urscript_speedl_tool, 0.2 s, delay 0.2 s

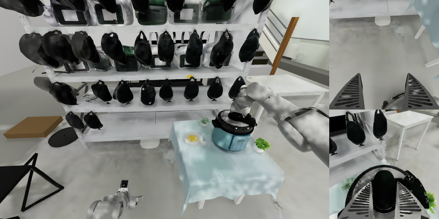R 500 525 768, 35 72 60, 86 1 -50, 64. L -208 855 377, -1 87 49, 100 2 0, 119. Base. Camera 808, -1 54 84, 100 2 0

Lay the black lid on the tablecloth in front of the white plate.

speedl(in_tool([0.031, 0.003, -0.037, -0.01, -0.01, 0.00]), a=5) # right
rq_move(170) # right
speedl(in_tool([0.000, 0.000, 0.000, 0.00, 0.00, 0.00]), a=5) # left
rq_move(3) # left
set_base([0.000, 0.000, 0.00])
